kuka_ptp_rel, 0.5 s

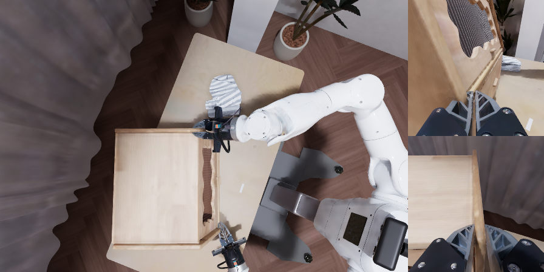R joints 13 -48 -1 -87 118 41 -34, 636 -111 385, 74 27 -61, 35 -94 1, 13. L joints 111 -58 -104 -109 -26 10 -50, 412 195 164, 67 -71 -21, -73 -69 1, 0. Camera 572 -17 1249, 4 -10 -99, -93 -37 0

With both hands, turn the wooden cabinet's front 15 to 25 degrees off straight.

R: PTP_REL {A1 1.36, A2 -0.28, A3 -1.58, A4 -0.51, A5 2.16, A6 -0.95, A7 -1.55}
R: GRIP(0.0)
L: PTP_REL {A1 -0.57, A2 0.54, A3 -0.18, A4 1.22, A5 -0.60, A6 -0.61, A7 -1.30}
